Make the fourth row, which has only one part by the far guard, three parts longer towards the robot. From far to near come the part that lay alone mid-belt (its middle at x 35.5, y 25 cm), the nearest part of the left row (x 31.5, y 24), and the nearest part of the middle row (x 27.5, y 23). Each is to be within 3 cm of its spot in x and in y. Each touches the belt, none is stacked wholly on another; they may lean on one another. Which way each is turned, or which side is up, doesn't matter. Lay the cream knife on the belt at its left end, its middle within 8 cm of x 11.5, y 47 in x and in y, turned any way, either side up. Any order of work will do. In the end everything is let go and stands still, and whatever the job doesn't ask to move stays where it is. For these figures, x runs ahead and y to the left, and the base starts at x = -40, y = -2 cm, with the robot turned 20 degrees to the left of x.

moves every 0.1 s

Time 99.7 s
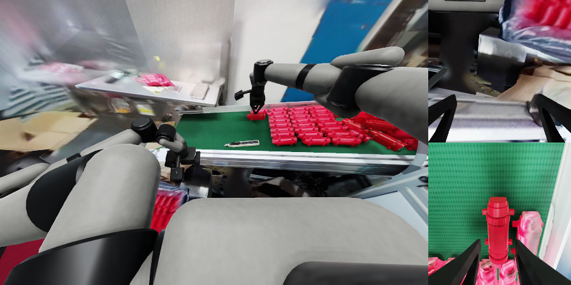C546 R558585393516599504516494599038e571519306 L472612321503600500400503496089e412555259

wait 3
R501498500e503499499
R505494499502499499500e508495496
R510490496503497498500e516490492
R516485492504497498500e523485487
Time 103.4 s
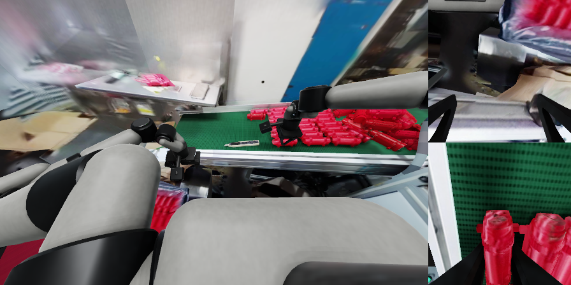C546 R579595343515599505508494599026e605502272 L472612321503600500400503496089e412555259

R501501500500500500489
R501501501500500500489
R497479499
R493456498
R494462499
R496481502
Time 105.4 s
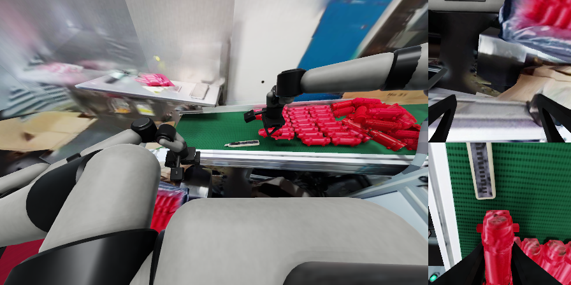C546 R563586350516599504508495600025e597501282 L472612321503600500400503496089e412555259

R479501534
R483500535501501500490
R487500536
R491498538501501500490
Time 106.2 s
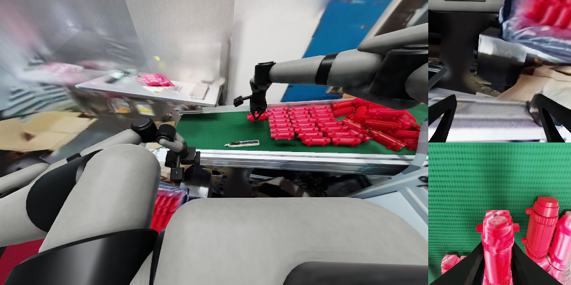C546 R555586378516599505514493599025e580510299 L472612321503600500400503496089e412555259

R496524525500501500490
R497523513
R497517505
R498512503
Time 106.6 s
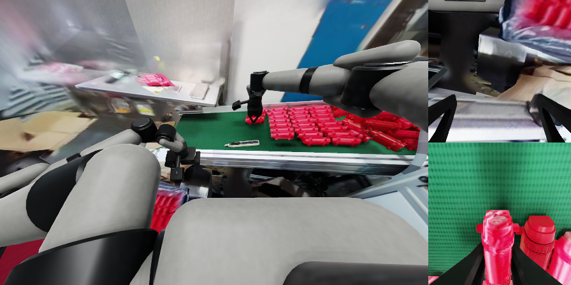C546 R555594384516599503516495599025e575517303 L472612321503600500400503496089e412555259

R499509505
R501507504
R500502505502499500514
R499500505503499500514
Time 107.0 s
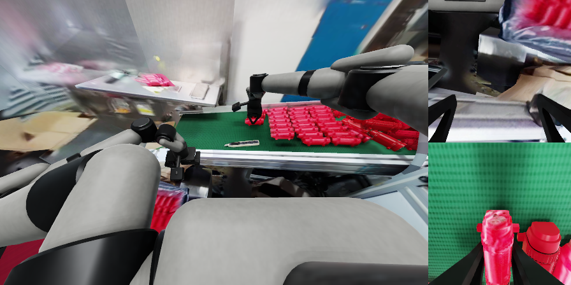C546 R555596384516599503515495599032e575518304 L472612321503600500400503496089e412555259

R500500505502499500511
R500499504
R499499504
R499499503
R500499503
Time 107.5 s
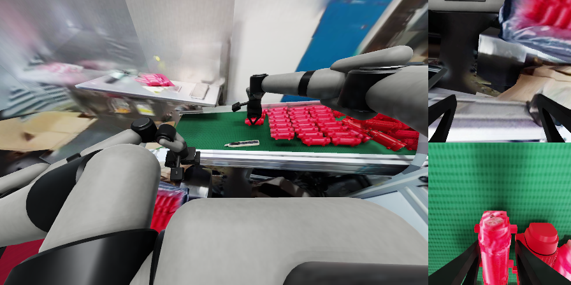C546 R555596384516599504515494599038e575518304 L472612321503600500400503496089e412555259

R498489502
R497479501
R496473499
R494470498
R497483497
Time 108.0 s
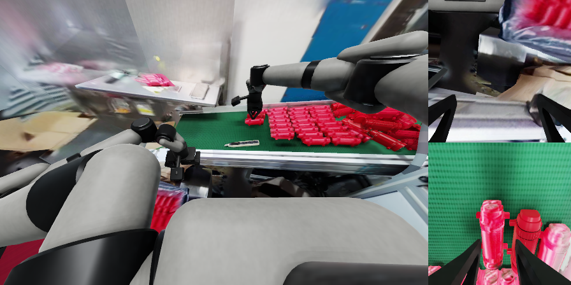C546 R554588385516598506514492599038e574514303 L472612321503600500400503496089e412555259

R499493498
R500499497
R500500497
R500500497
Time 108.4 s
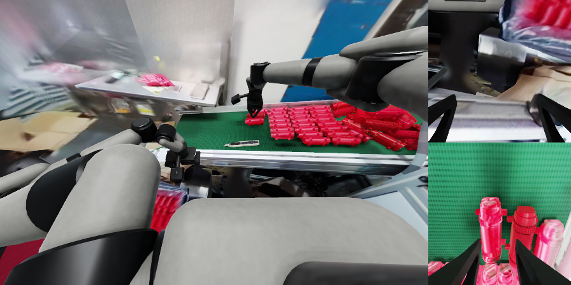C546 R553586385516598506514492599038e574513303 L472612321503600500400503496089e412555259

R500500497
R500499498
hold
hold
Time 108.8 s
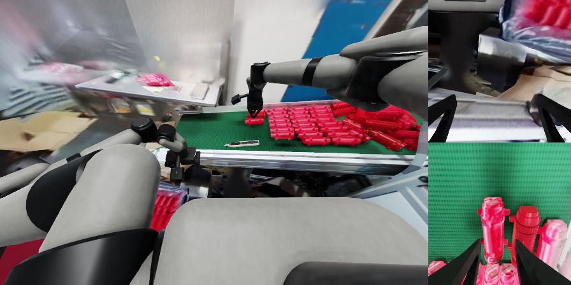C546 R553586385516599505514493599038e575513302 L472612321503600500400503496089e412555259

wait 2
R505498499e504498498
R520494496501499498500e512493492
R542489491502498495500e524485484
R563482486503498493500e533478474
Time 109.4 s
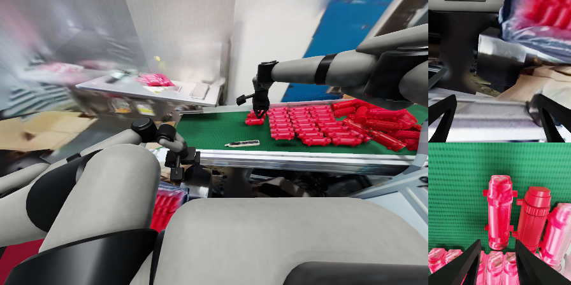C546 R563584381519598504512493599038e581509298 L472612321503600500400503496089e412555259

R575479478504498493500e539474464
R579479466503499494500e542472454
R576482454501500497500e541473445
R567486446e537477440
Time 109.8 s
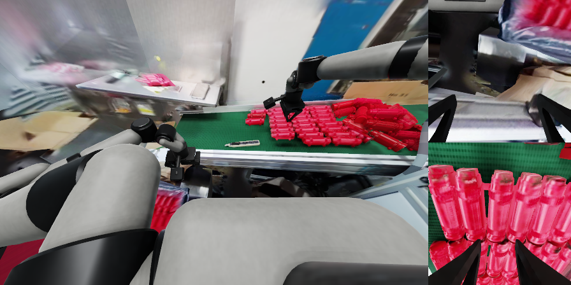C546 R588579368525597505509492599038e595501283 L472612321503600500400503496089e412555259

R555491442501501503500e532481437
R540496443501501506500e525487439
R527499451502502506500e518492446
R515500462502501506500e512496458
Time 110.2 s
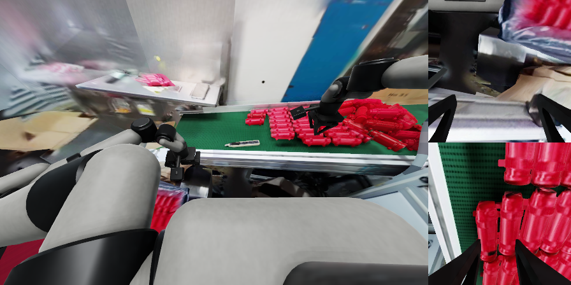C546 R606579342518598503512494599038e606495259 L472612321503600500400503496089e412555259

R506500479502500504500e507499474
R502498494e503500489
R500498502
R500499503
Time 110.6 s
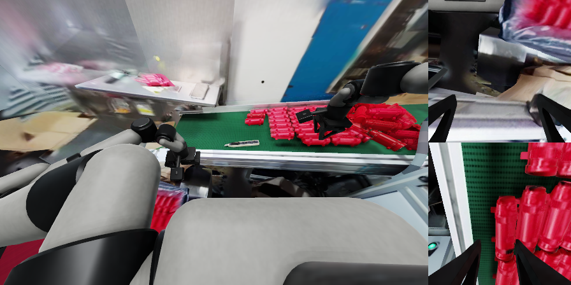C546 R607579338515599503513495599038e608495253 L472612321503600500400503496089e412555259

R500499504
R500498504
R500498504
R501499502
R501499502
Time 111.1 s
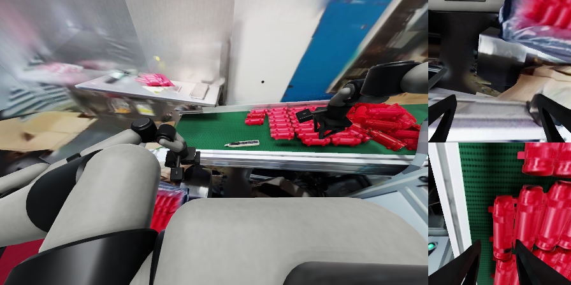C546 R607579339515599504513494599038e608495253 L472612321503600500400503496089e412555259

hold
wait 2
R501510500
R503521499500502500500
R503523498
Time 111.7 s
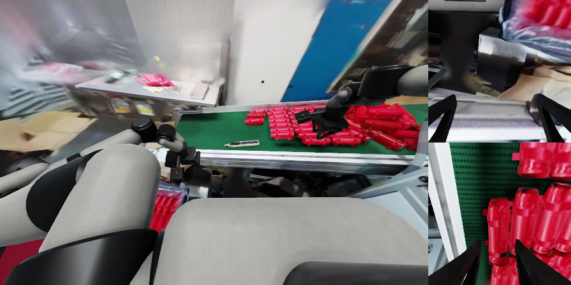C546 R607580340516598507512491599038e608495254 L472612321503600500400503496089e412555259

R502520496
R501509491
R500505483
R500504487
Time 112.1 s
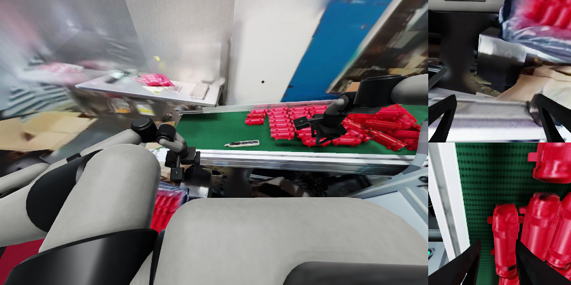C546 R607585337516599506513492599038e608496254 L472612321503600500400503496089e412555259

R501504496
R503509504
R504515506
R503515503
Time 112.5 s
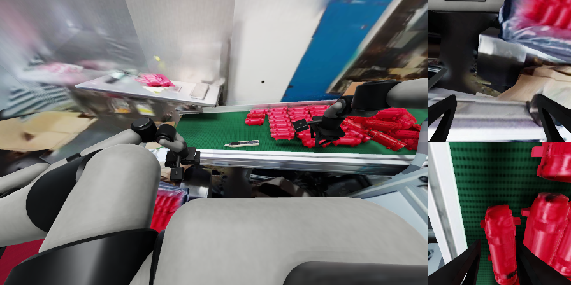C546 R609589337517598505513493599038e608497256 L472612321503600500400503496089e412555259

R501510500
R500504500500501501476
R500502500500501501476
R501501500500501501487
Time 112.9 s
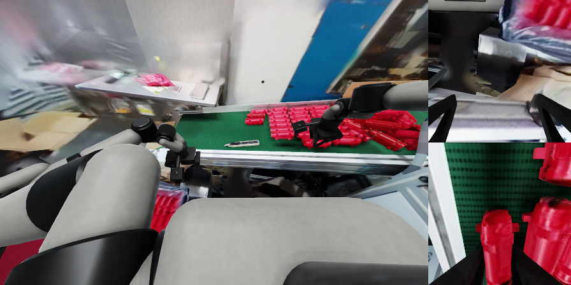C546 R609590338516599505513493599026e608498257 L472612321503600500400503496089e412555259

R501502499500501500489
R501501500500500500489
R500501499499500500489
R497479497
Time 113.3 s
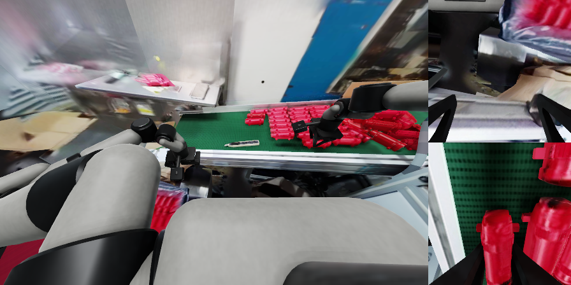C546 R609590337516599505514493599026e608497256 L472612321503600500400503496089e412555259

R494456497
R495462500
R497483501
R498501496
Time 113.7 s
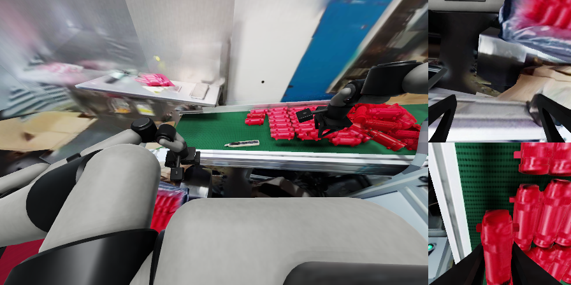C546 R607578339516598507514491599026e608495252 L472612321503600500400503496089e412555259

R498503495
R499501496
R499501496
R499501497
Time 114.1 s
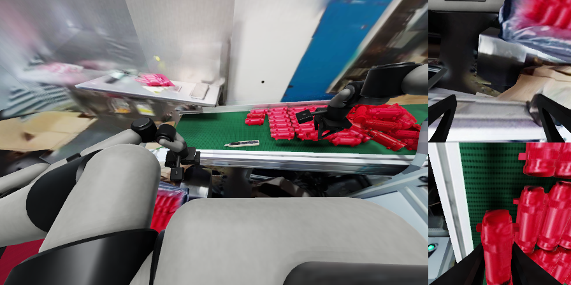C546 R607579338516599506513492599025e608495252 L472612321503600500400503496089e412555259

hold
hold
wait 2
R486502503
R472504506
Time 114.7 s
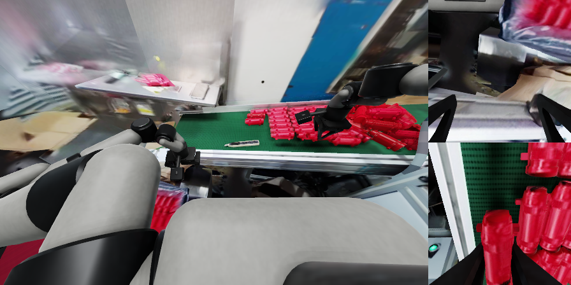C546 R605580337517599504515493599025e607495254 L472612321503600500400503496089e412555259

R460505510
R459506513
R461504514
R473503510
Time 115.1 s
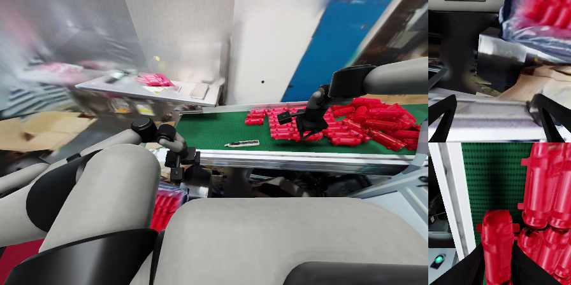C546 R592582340517599503515494599025e605494261 L472612321503600500400503496089e412555259

R472503509
R469503511
R460505513
R469504509
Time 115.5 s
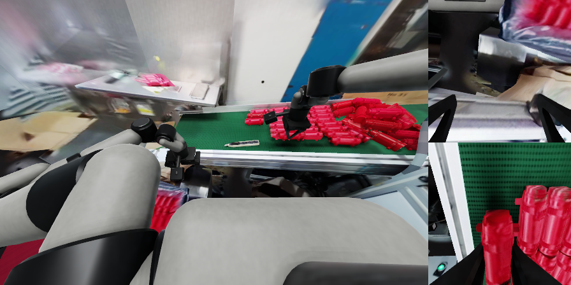C546 R579584342516599503514494599025e601495270 L472612321503600500400503496089e412555259

R472504510
R469503515
R461504518
R473503514
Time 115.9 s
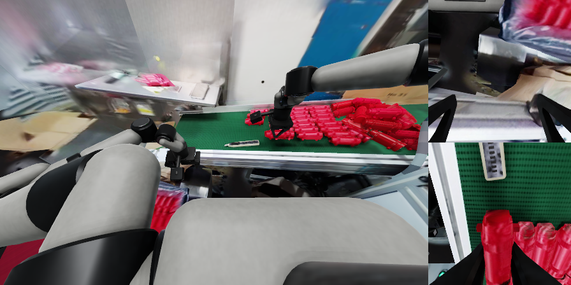C546 R567586346516599503513495599025e596497278 L472612321503600500400503496089e412555259

R478503518
R478502526
R471501531
R477502519
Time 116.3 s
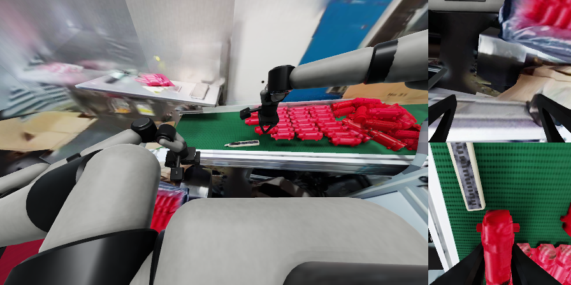C546 R558586354516599504513493599025e590500287 L472612321503600500400503496089e412555259

R483501522
R486500530
R483499538502501501490
R483501524
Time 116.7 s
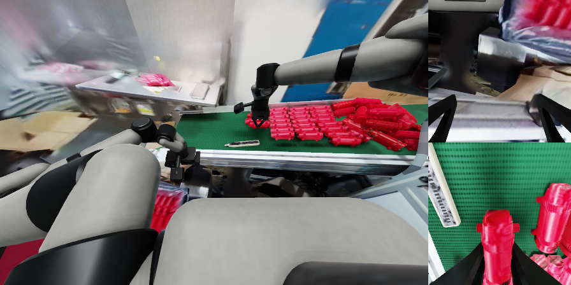C546 R553586365517599505515492599025e583504294 L472612321503600500400503496089e412555259

R487510523
R491516528
R492516527
R493519512
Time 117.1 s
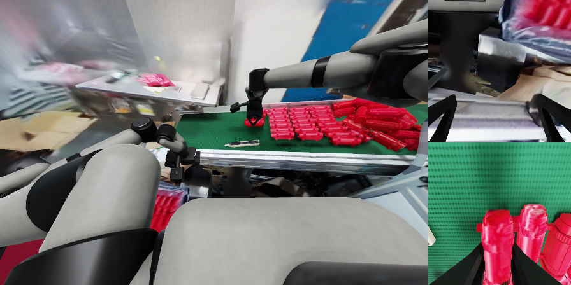C546 R551592374516599505515493599025e578509299 L472612321503600500400503496089e412555259

R496521505
R500516503
R501509505
R500502505502499500514
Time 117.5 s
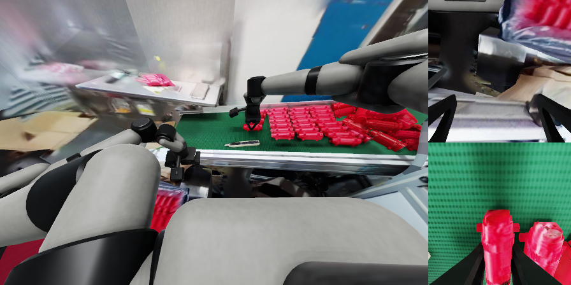C546 R551598373516599503515495599026e577513301 L472612321503600500400503496089e412555259

R500499506502499500514
R500499506502500500511
R500499505
R498499504
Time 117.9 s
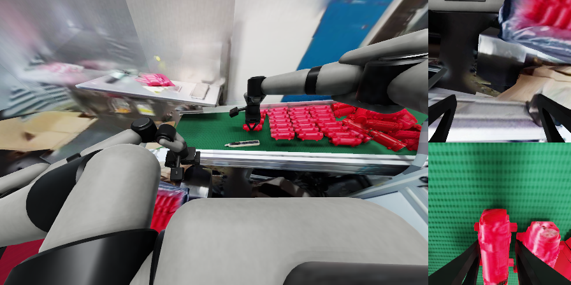C546 R551598374516599503515494599038e577513301 L472612321503600500400503496089e412555259

R498499504
R499499504
R499489502
R497479500
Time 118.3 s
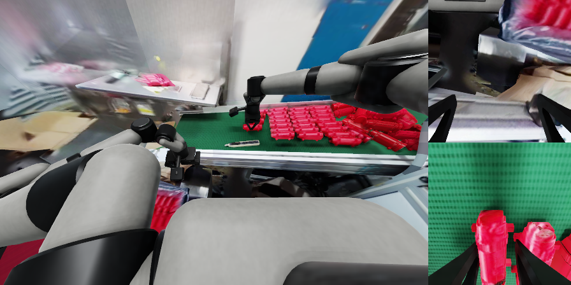C546 R551596375516599505515493599038e577512301 L472612321503600500400503496089e412555259

R495472499
R494470497
R497482497
R499493497
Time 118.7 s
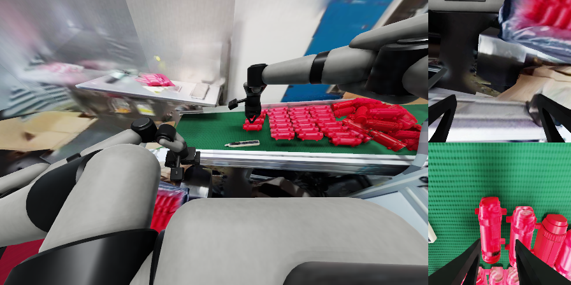C546 R549587376516598507514491599038e576508299 L472612321503600500400503496089e412555259

R500499496
R500500496
R499500496
R499500497
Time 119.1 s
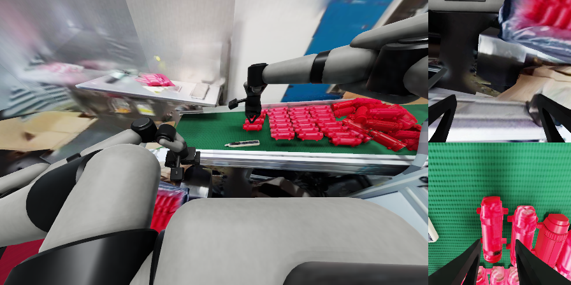C546 R549587375516599505515492599038e576508299 L472612321503600500400503496089e412555259

hold
hold
hold
hold
R496502495500499500500e501499499
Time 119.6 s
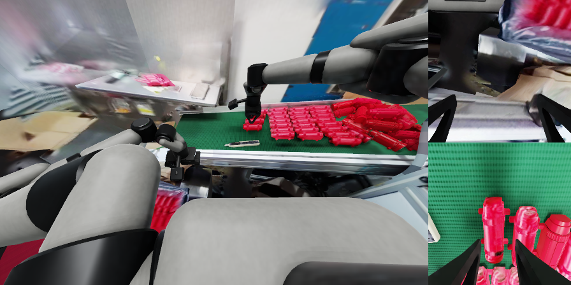C546 R549588374516599505515493599038e576507299 L472612321503600500400503496089e412555259

R486506482500497500500e505498497
R473509466500494500500e508497495
R470510453500492500500e510496494
R473509448500492499500e511495493
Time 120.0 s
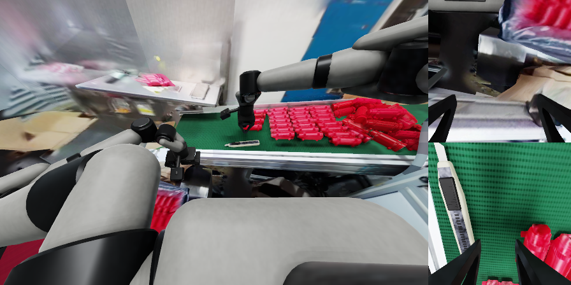C546 R539591361514599503508496600038e579507298 L472612321503600500400503496089e412555259

R484506453501494498500e510496493
R492502470501496499500e507497495
R499499490e503498497
R503498503
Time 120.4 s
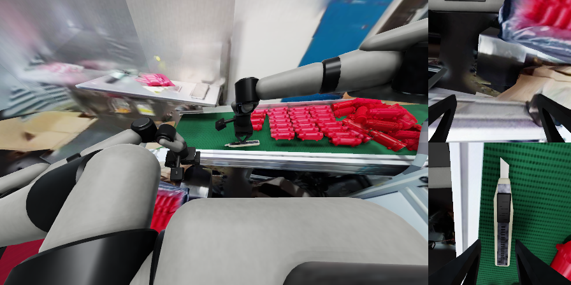C546 R534593346515599503502497600038e582506296 L472612321503600500400503496089e412555259

R503499504
R501499504
R502499504
R501500503
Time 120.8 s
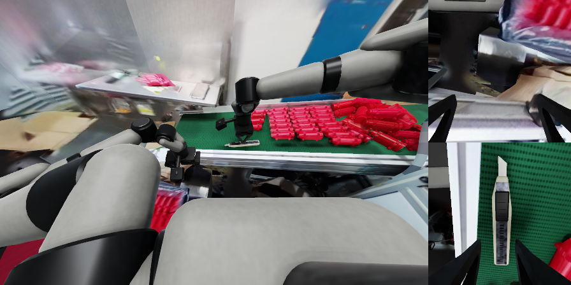C546 R534593346515599504502496600038e582506296 L472612321503600500400503496089e412555259

R501500502
hold
hold
hold
R504513502
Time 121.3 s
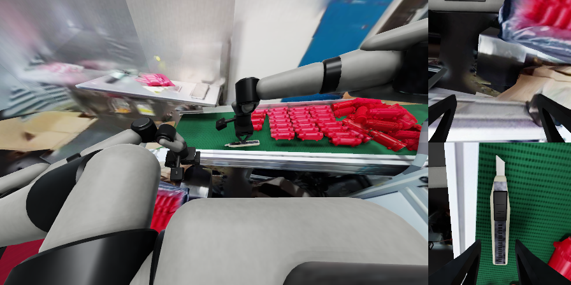C546 R535593347515599505502495600038e582506296 L472612321503600500400503496089e412555259

R507523502
R507524500
R504518500
R501514503
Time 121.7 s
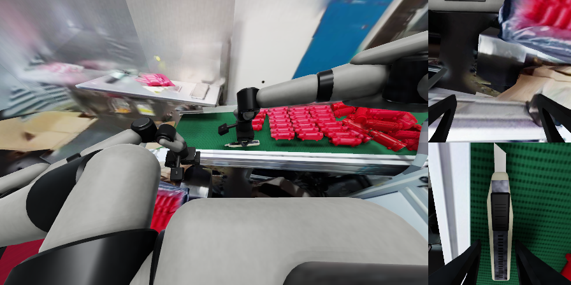C546 R537600347516599504503496600038e583510297 L472612321503600500400503496089e412555259

R501511502
R500509499
R498504500500498500476
R498502501500498500476
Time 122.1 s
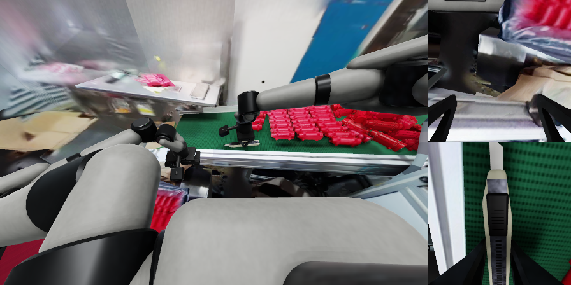C546 R538603348516599505502495600025e583511297 L472612321503600500400503496089e412555259

R498502501500499500487
R498502500500499500490
R498501500500499500490
R498501500500499500491
R497490500
R495478499
R496481498
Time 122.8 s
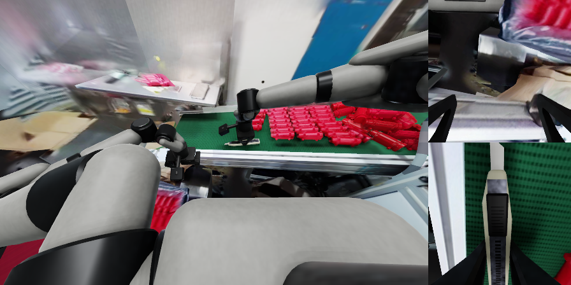C546 R538599348517598506501494600024e583510297 L472612321503600500400503496089e412555259

R497490498
R499497497
R499498497
R499498497
R499499497
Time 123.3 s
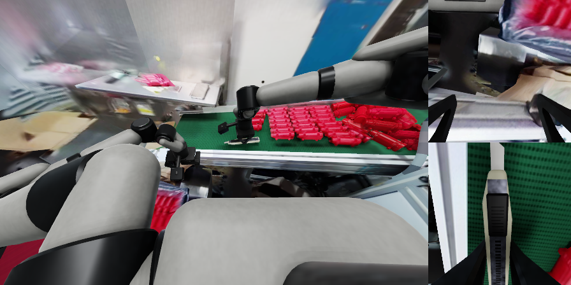C546 R537598348517598506501494600024e582508297 L472612321503600500400503496089e412555259

R499499498
hold
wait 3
R488501506
R476503512
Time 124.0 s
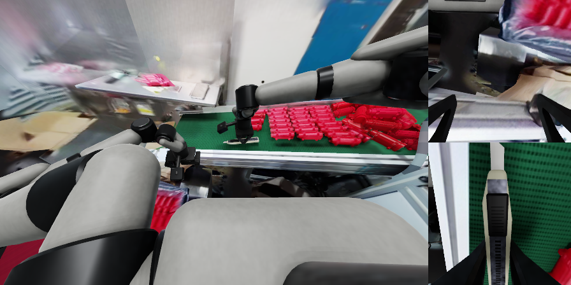C546 R535598349516599505502495600024e580509298 L472612321503600500400503496089e412555259

R465505517
R464506516
R464506517
R477504511
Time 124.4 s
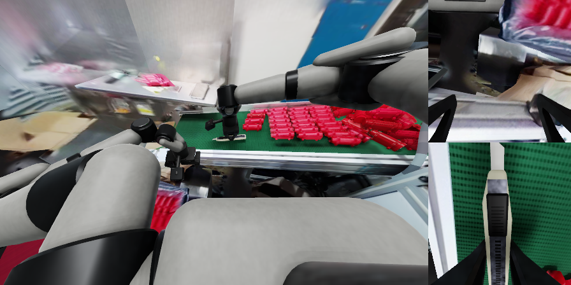C546 R522599355516599505501495600024e569513303 L472612321503600500400503496089e412555259

R477504510
R473504514
R464505518
R472504509
